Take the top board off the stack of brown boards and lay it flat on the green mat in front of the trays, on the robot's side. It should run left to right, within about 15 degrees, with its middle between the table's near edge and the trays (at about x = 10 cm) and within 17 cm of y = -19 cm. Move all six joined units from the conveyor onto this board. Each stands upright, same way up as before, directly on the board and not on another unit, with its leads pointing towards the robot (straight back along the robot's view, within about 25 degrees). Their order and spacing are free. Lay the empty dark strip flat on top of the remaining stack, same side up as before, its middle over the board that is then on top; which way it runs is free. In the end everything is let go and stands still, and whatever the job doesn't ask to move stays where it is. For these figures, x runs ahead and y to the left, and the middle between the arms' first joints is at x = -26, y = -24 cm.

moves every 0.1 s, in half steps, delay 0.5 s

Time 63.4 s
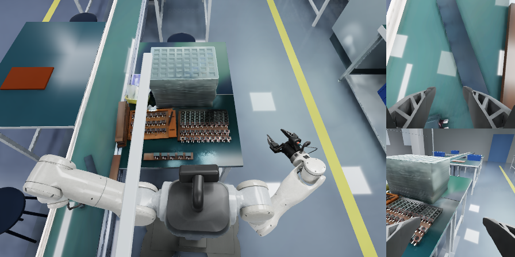C560 R607731381463527589592497539083e582757281 L356783319490593534597501524036e399651295

hold
hold
hold
hold
L502512498
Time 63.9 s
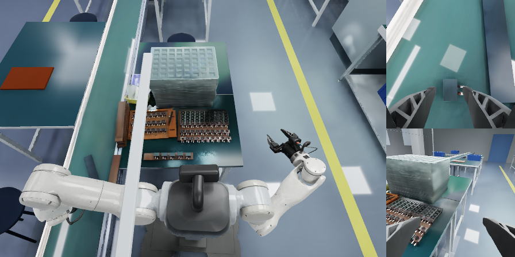C560 R607731381463527589592497539083e582757281 L353787303485594530589500545036e396655290

L502524498
L502524502502498500500
L498518502
L498514502
L495510503
L495508503
L498504502500502500464
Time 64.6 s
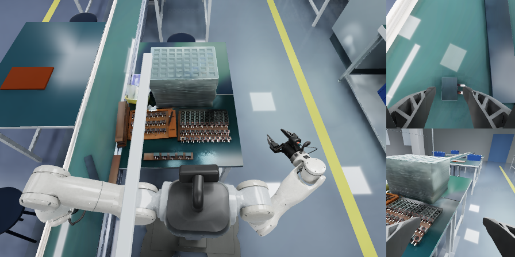C560 R607731381463527589592497539083e582757281 L353791303485594530589500546036e395657290

L498502502500502500464
L498500502500500500479
L498500502500500500480
L498500502500500500480
L498500502500500500480
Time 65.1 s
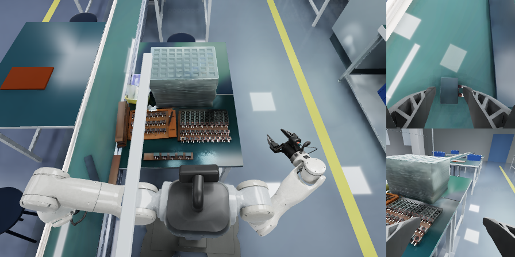C560 R607731381463527589592497539083e582757281 L353794303485594530589500546029e393659289

L498488502
L500476502
L500470500
L502472498
L502470500
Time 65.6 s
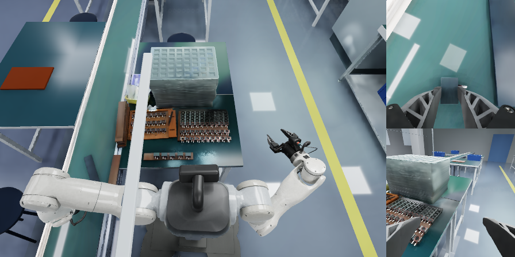C560 R607731381463527589592497539083e582757281 L353794303485594530589499546021e393659289

L502472500
L500484500
L500496498
hold
hold
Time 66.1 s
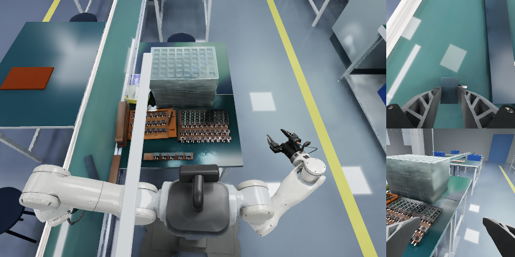C560 R607731381463527589592497539083e582757281 L353788303485594530589500546021e395655290

hold
hold
L500498508500504502490e502498502
L503492525502512502490e504496509
L505486550502522502490e506492518
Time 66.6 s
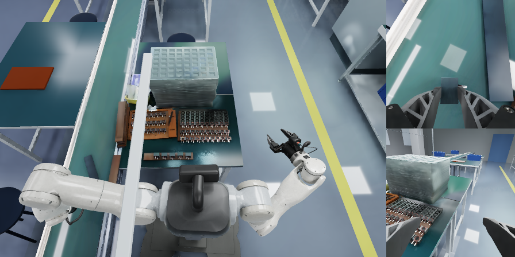C560 R607731381463527589592497539083e582757281 L353785303485594530589500546021e397653290

L511484572501534504490e509490524
L517480592501544504490e512490531
L528478606499552504490e516488540
L542478618499560506490e518488547
L559484622499566506490e521490552
L577488624497570503490e522494558
L595494619495574503490e525498561
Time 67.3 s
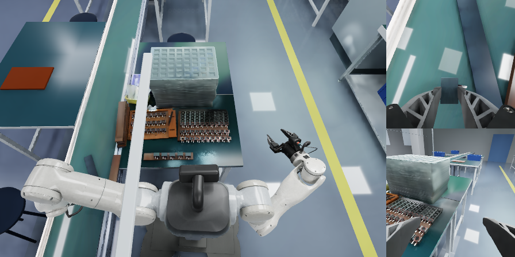C560 R607731381463527589592497539083e582757281 L355783315489594534596501527021e399651294

L610502612495576503490e527502563
L626510599496576501490e527508563
L633516585496576499490e529512562
L636520569497574497490e528516559
L636522552497570497490e529518555
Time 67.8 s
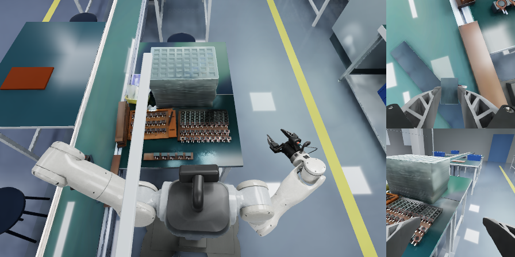C560 R607731381463527589592497539083e582757281 L371778346507594533594505467021e404649307

L633522539497564497490e528520551
L623522527497556495490e525520544
L607520517497548495490e520520537
L588516509499540496490e518518531
L564510506499528496490e514512521
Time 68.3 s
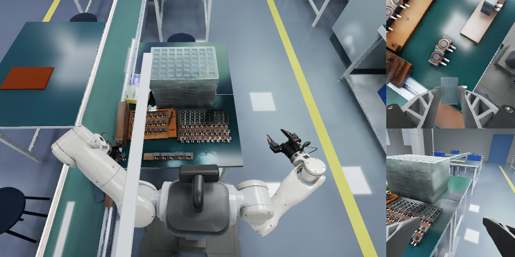C560 R607731381463527589592497539083e582757281 L405781369525595518551503414021e411652323

L538506502500516498490e508508512
L514502501500506500490e503504505
hold
hold
hold
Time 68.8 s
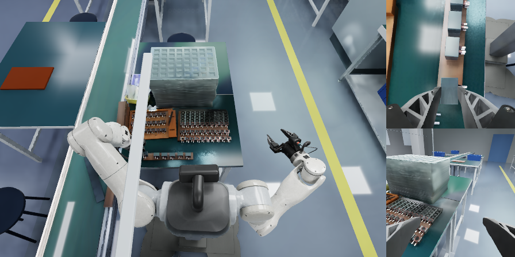C560 R607731381463527589592497539083e582757281 L433786375533594502508500400021e417656333

hold
L500512502
L500522500
L500522500
L500514500
L500510502
L500506502500502500517
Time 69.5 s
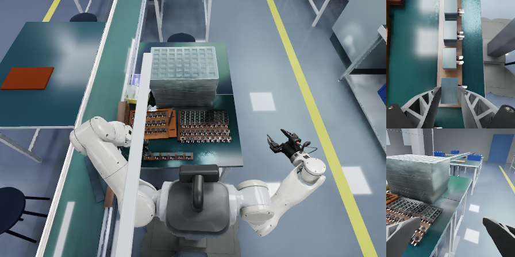C560 R607731381463527589592497539083e582757281 L436787375534594501503500400021e418657334

L500502500502502498517
L500500500500500498513
hold
hold
hold
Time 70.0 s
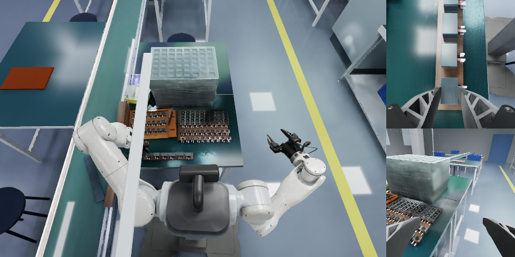C560 R607731381463527589592497539083e582757281 L436791375534594500503499400022e418660336

hold
L500488498
L500476498
L500482500
L500484500500500502526
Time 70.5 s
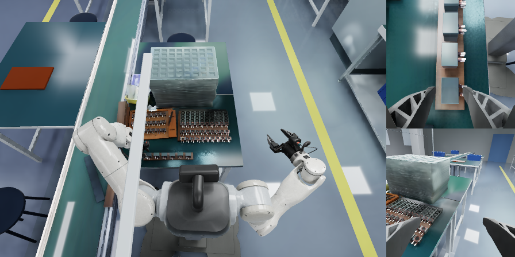C560 R607731381463527589592497539083e582757281 L436791375534594501503500400036e417660336

L498476500500500502526
L500470502502500500513
L498472500
L498486498
hold
hold
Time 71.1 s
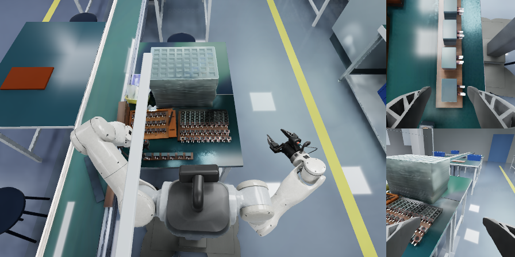C560 R607731381463527589592497539083e582757281 L436787375534594500502500400054e417657334

hold
hold
hold
hold
L493498505500496500500e498498498
